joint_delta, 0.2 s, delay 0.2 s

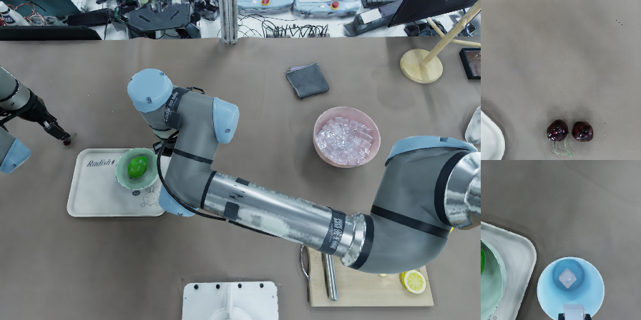R joints 29 -21 62 -91 109 50, 474 119 121, 0 0 -100, 33 -94 0, 19. L joints -60 -107 -79 -112 -128 -173, 585 531 65, 0 0 -100, 73 69 0, 76. Camera 198 -31 823, 34 -1 -94, -2 -100 0

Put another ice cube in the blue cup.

R504514448537503496481
